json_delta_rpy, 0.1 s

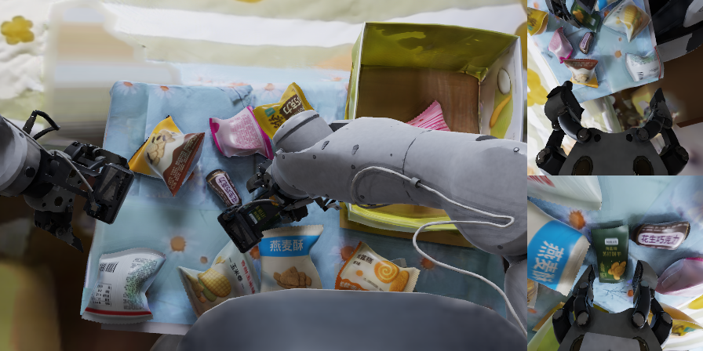R 324 26 15, -17 20 -97, 76 65 0, 69. L 281 265 193, -15 -47 -87, -95 31 0, 120. Camera 198 33 1054, 16 1 -99, 7 -100 0

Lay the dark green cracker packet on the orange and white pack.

{"right": {"grip": 0.57}, "left": {"grip": 1.00}}
